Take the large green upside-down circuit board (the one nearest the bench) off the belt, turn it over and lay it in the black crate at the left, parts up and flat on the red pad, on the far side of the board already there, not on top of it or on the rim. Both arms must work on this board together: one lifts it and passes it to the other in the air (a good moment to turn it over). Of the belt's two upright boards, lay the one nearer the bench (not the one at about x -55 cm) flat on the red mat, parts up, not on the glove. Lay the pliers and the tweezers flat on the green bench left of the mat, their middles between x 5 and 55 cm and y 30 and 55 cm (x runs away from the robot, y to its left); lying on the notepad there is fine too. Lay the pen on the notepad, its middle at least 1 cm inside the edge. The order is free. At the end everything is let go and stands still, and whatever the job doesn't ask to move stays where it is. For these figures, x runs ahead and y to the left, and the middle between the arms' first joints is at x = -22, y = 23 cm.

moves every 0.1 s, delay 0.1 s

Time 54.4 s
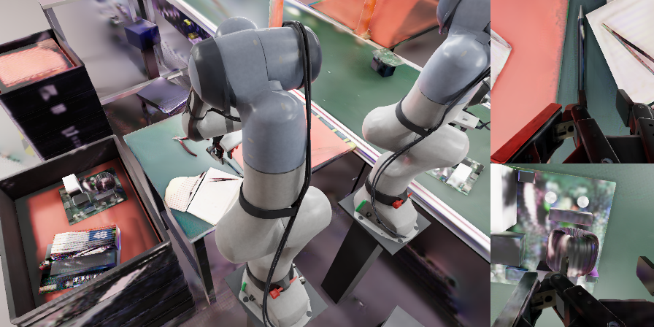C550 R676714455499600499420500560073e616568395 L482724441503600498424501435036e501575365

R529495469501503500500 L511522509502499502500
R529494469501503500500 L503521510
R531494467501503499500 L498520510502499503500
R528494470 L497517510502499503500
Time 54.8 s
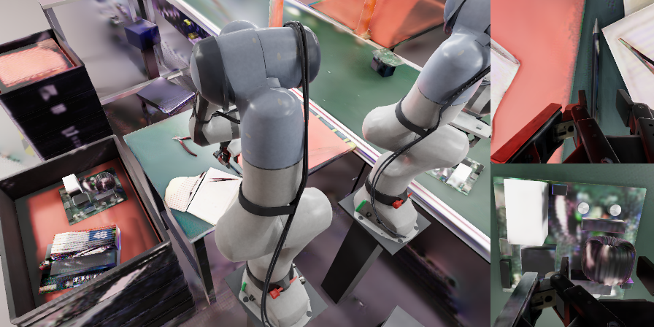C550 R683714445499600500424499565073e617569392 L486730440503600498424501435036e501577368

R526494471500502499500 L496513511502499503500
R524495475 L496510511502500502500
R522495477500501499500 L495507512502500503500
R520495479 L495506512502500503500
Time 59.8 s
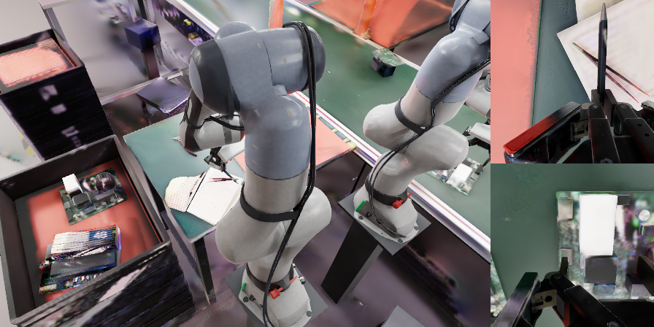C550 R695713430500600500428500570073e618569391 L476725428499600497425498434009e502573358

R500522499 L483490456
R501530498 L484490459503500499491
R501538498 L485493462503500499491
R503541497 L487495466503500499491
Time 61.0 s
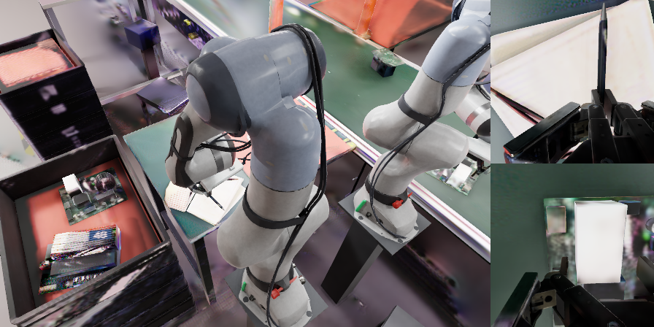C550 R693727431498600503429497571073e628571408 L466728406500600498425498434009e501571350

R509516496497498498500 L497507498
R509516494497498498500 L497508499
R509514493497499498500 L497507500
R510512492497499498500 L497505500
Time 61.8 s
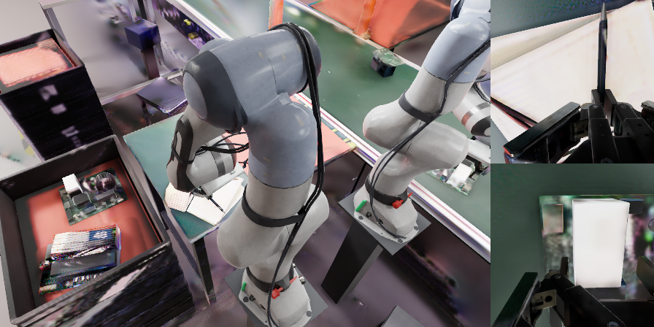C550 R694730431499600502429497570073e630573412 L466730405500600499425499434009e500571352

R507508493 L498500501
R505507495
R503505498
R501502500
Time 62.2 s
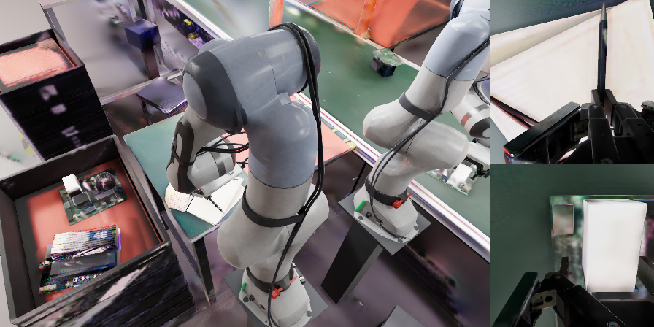C550 R696732429500600500428500570073e632574415 L465730405500600500425500434009e500571352

hold
R499497502
R499497502
R498497501
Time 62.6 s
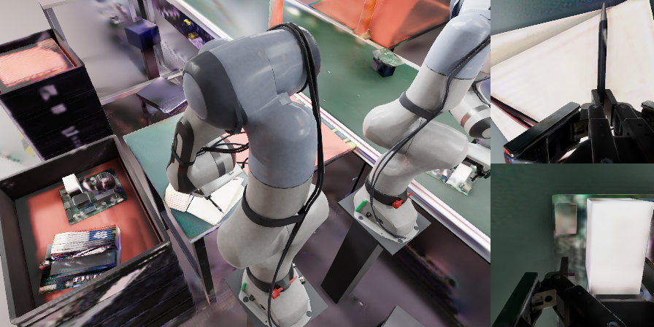C550 R696733429500600500428500569073e632574416 L466730405500600500425500434009e500571352

R498497501
R498497501
R498497501
R498497501
R498497501
R498497501
R498497501501500500460 L499500500500500500521
R498497501501500500460 L500500500500500500521
R498498500500500500460 L500500500500500500521
R497499500500500501460 L500500500500500500510
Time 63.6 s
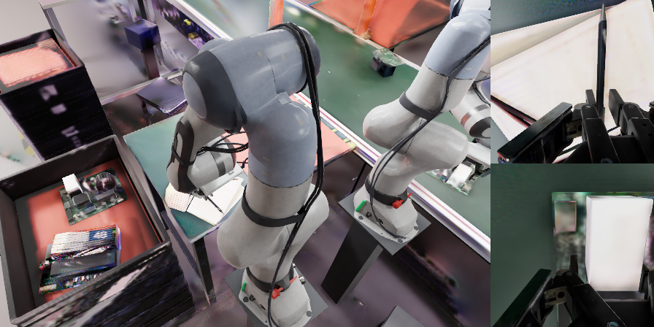C550 R696732430500600500428500569043e632574416 L465730406500600500425500434030e500571352

R497500498500500501460
R498500499500500501460
R498500499500500501460
R498500499
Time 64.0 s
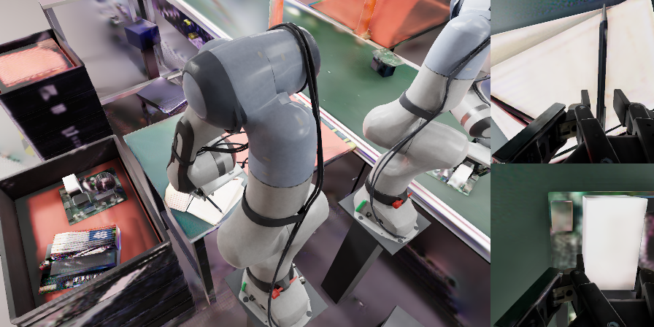C550 R696732430500600500428500570044e631573414 L465730406500600500425500434030e500571351

R498500499
R498500499
R498500499
R497476500 L500479500
R497453501 L500459500
R494431510e452482403 L500440499
R490414522504502498490e440485388 L501424497
R493425527508502497490 L502437495
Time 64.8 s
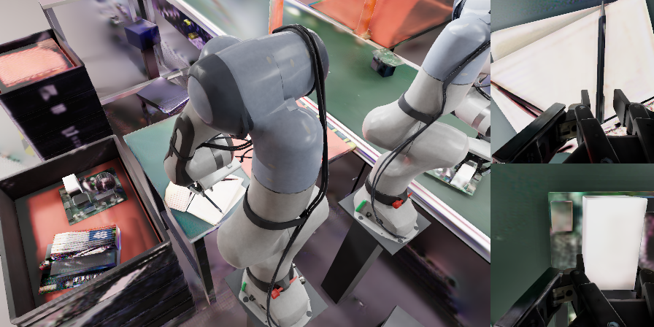C550 R693723427496600492427503568044e626571402 L465721407501600499425500434030e505570344

R488430538509497496490 L504436492
R483437543507492496490 L504437490
R480452547504490496490 L504453489
R480464549502490495490 L503467491
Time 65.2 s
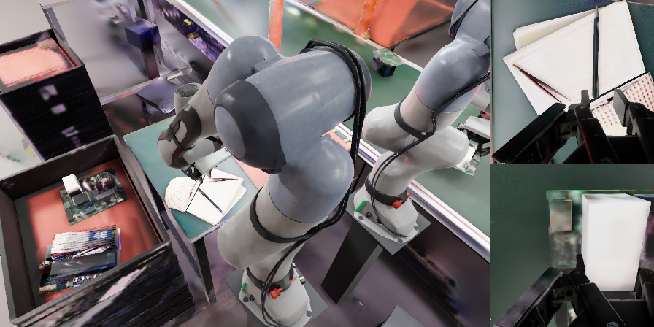C550 R685707437495600499423497563044e614570383 L465704408501600500425501434030e514568329

R482474549502491495490 L502482491
R490481539501494496490 L502492491
R488483539501494496490 L502496491
R486483541502494496490 L502496491
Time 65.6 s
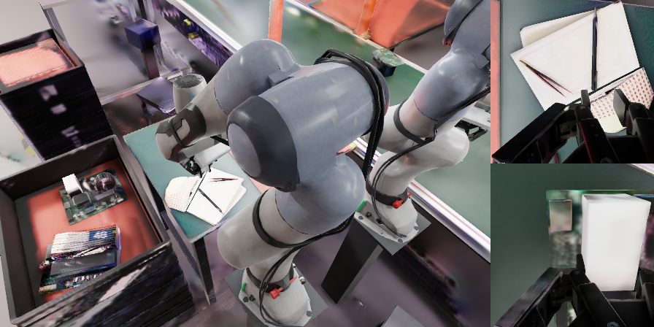C550 R678705446497600498416498555044e612570380 L465701408501600501425501434030e517569324

R481483546502493497490 L501496492
R485483541503495497490 L500496494
R482483543504495497490 L500496495
R478483544504495498490 L500497496
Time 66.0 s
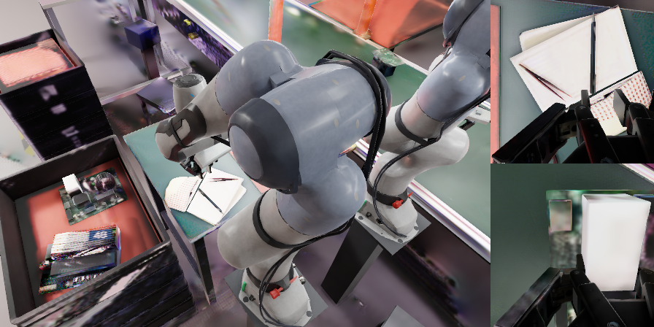C550 R671705454498600497412500547044e612570381 L465700406501600500425501434030e517569323

R473483547504494498490 L500499497
R479483542504496498490
R476483542504495498490
R473483543505495499490
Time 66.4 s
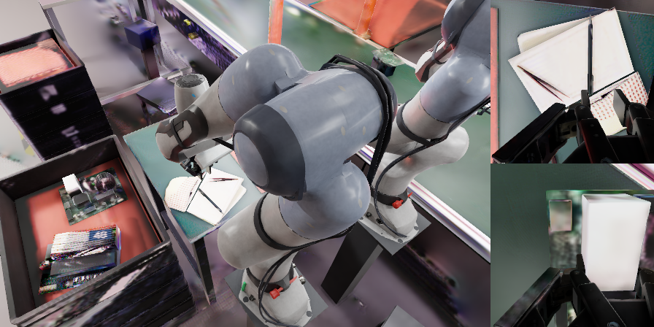C550 R663704461499600496408500539044e613570382 L466700405500600500425500434030e518569321

R468484546505494499490 L499501502
R474484541505496499490 L499501502
R472485541504495499490 L499501502
R469485541504495499490 L499501502
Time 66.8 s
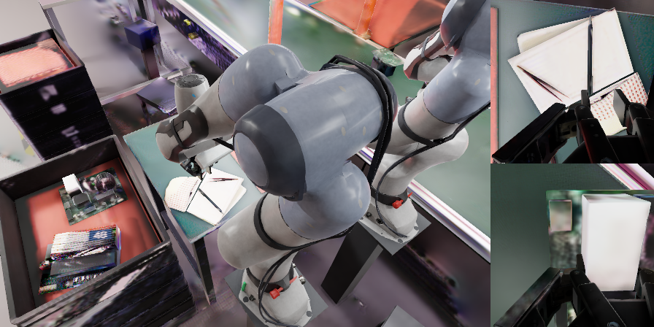C550 R654704468499600496405500532044e613569383 L466700405500600500425500434030e519569321

R464486544504494499490 L499501502
R471486539504496499490 L499501502
R469487540504495499490 L499501502
R467487541504495499490 L499501502
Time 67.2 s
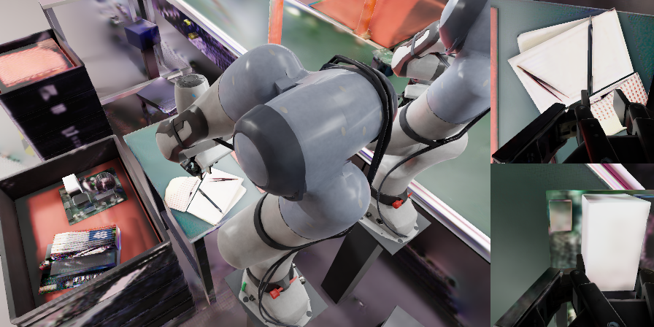C550 R644703474499600497403500524044e613569384 L466700405500600500425500434030e519569321

R462488544504494499490 L499501502
R469488541504496499490 L499501502
R467489543504495500490e502498521 L499501502
R465490545504495500490 L499501502
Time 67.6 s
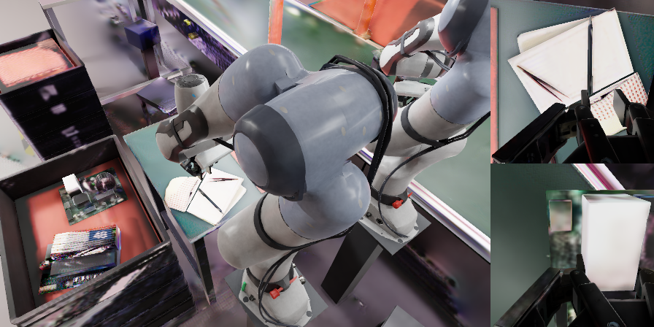C550 R634703478499600497401500516044e613569386 L466700405500600500425500434030e519569321

R461490548503494500490 L499501502
R468491545503496500490 L499501502
R466492546503496499490 L499501502
R463493547503495499490
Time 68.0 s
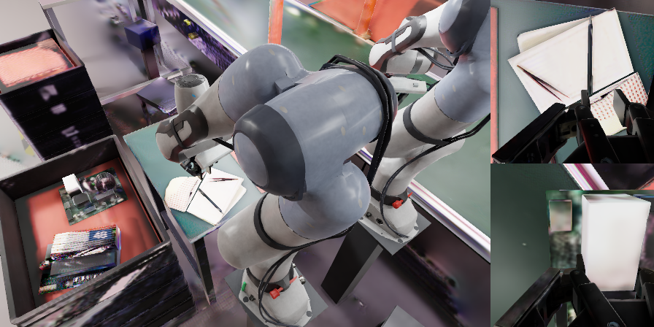C550 R624702483499600497400500508044e614569388 L465700405500600500425500434030e518569322

R457493549503494500490
R463493546503496500490
R460493547503495500490
R458493548503495500490
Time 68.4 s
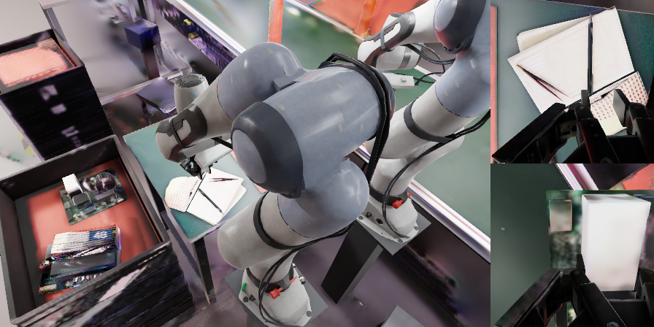C550 R615702489500600497400500500044e613568394 L465700406500600499425500434030e518569322

R452493549503494501490
R458494545503495501490
R456495545503495501490
R453495545503494501490
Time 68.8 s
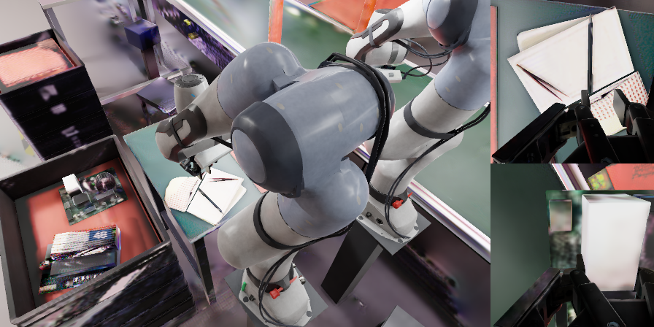C550 R606701495501600497400501492044e611568399 L465700406500600499425500434030e518569322

R448495547503493502490
R454495542503495502490
R452495543503494502490
R450496543502494502490
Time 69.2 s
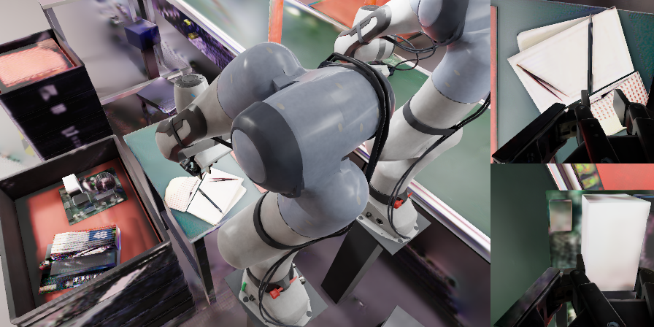C550 R596701501502600498401501485044e608569405 L465700406500600499425500434030e518569322

R445495545502493502490
R451496540502494503490
R449496540501494503490
R447497539501493503490
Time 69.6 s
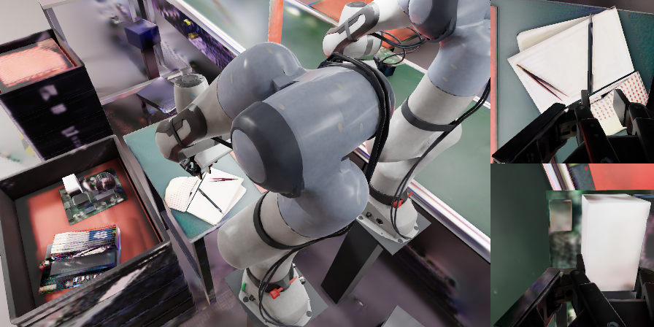C550 R586701507502600499403502478044e605569412 L465700406500600499425500434030e518569322

R443496541501491503490
R449496536501493503490
R447496536500492503490
R445497536500492503490
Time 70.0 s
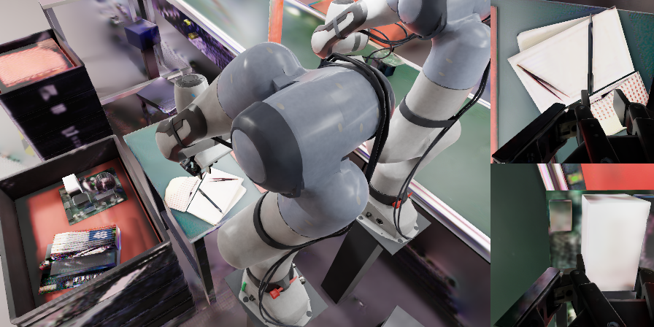C550 R576701513502600500405502470044e602571418 L465700406500600499425500434030e518569322

R440497538500491503490
R447497534500493503490
R444498535500492504490
R443499535500491504490
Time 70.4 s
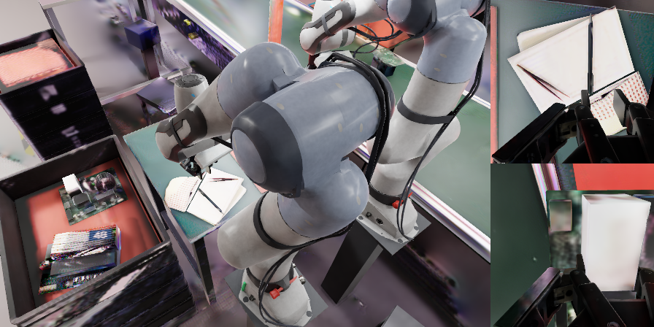C550 R566700519503600500407503463044e598573424 L465700406500600500425500434030e518569322

R439499537500490504490
R446499532500493504490
R443500532500492503490
R442501533499492503490
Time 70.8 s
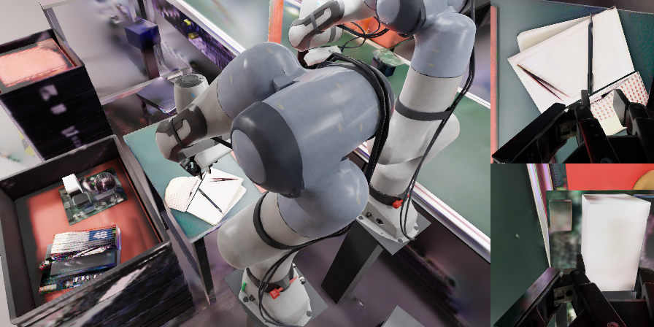C550 R556700525503600500410502455044e594576429 L465700406500600500425500434030e518569322

R438501534499490503490
R446501531500492503490
R450514529500493503490
R455527526500494503490
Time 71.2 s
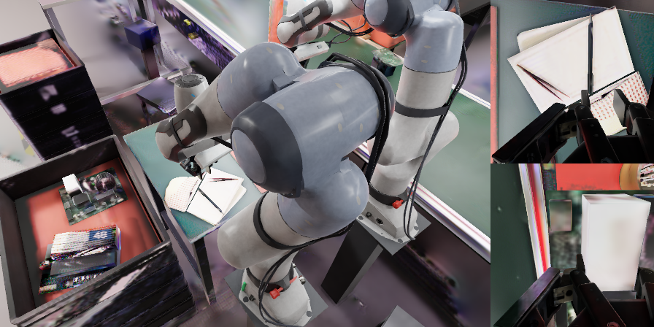C550 R545700531502600500414502449044e590580436 L465700406500600500425500434030e518569322

R458535524500494503490
R463530522500495503490
R468529520501497503490
R473526518502498503490
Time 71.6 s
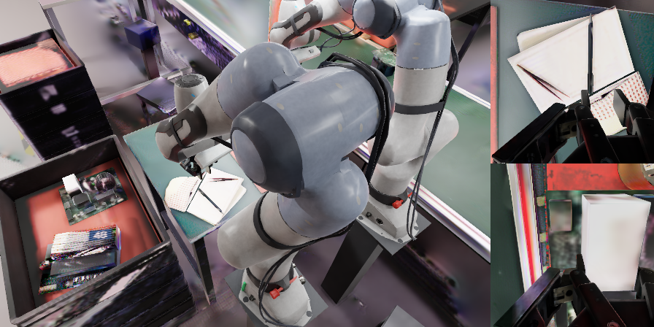C550 R541709533503600498416501446044e586585442 L465700406500600500425500434030e518569322

R476523516502498503490
R478521514502498503490
R478518513502498503490
R479515513503499503490
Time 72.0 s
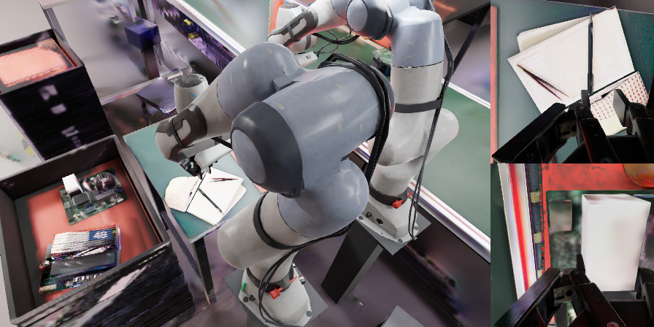C550 R540716534503600497416501445044e585588445 L465700406500600500425500434030e518569322

R479513513503499503490
R479513513503499503490
R479513512502499503490
R480513512502499503490
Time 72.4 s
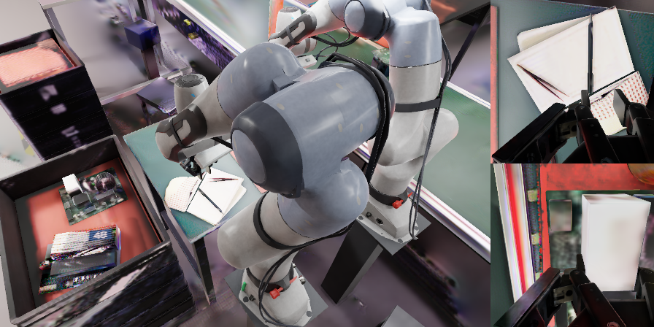C550 R540719534502600498416501445044e584589446 L465700406500600500425500434030e518569322

R480511512502499503490
R479508512502499503490
R479505512502499503490
R479504513503499503490
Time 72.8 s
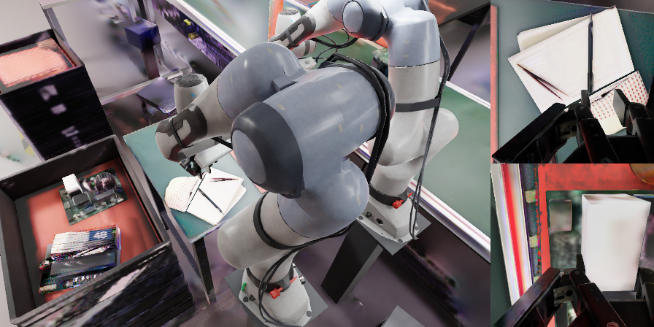C550 R540720534503600497416501445044e584590447 L465700406500600500425500434030e518569322

R480503512503499503490
R480503512503499503490
R482504510502499503490
R486504506
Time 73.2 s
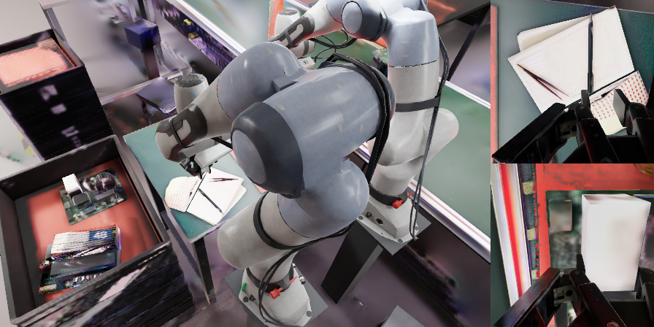C550 R536720536501600500417500444044e583591448 L465700406500600500425500434030e518569322

R493503504
R498501502
R502499500
R503498499
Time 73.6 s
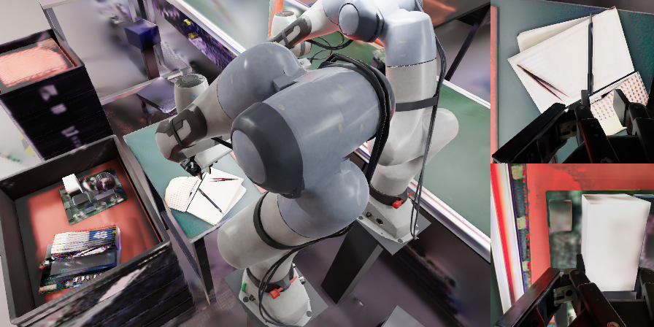C550 R534722537500600500417500444044e582592450 L465700406500600500425500434030e518569322

R503498499
R502498498
R501498498
R500498497
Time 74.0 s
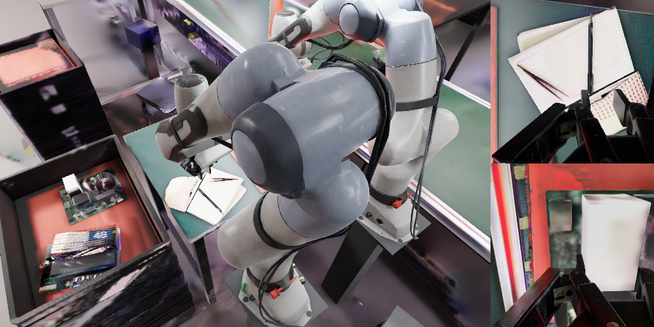C550 R535722538500600500417500444044e582592450 L465700406500600500425500434030e518569322

R500498497
R500498497
R501498497
R501498498
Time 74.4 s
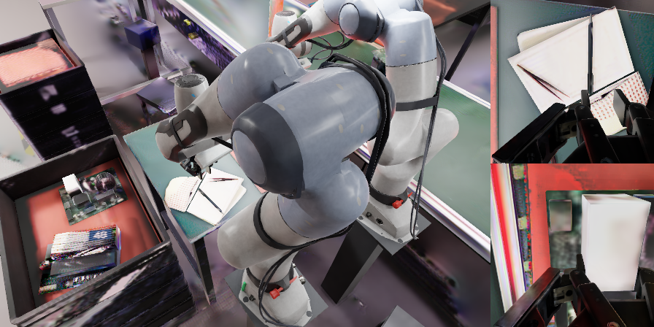C550 R534722538500600500417500444044e583592450 L465700406500600500425500434030e518569322

R502498498
R502498498
R500508498502500505490
R498518498504500510490
R498523498503500509490
R500524496501499507490
R499520497500499504490
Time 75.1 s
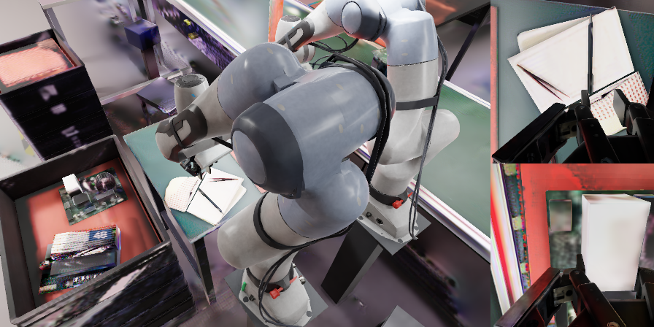C550 R535726537493600504417497445044e584592450 L465700406500600500425500434030e518569322

R495516500499499503490
R493514502
R492513503
R493511504
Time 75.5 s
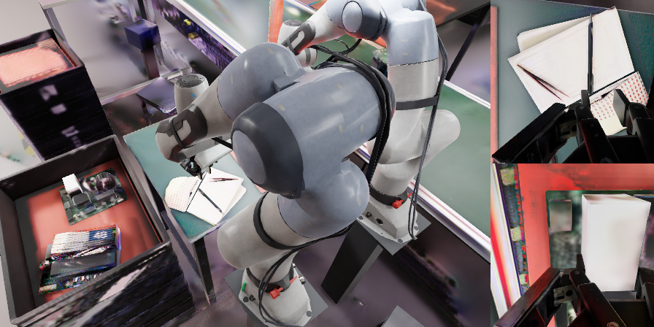C550 R535728536493600504417496445044e585593451 L465700406500600500425500434030e518569322

R493510505
R493510505500499502523
R493509505500499502523
R493509505500499502523
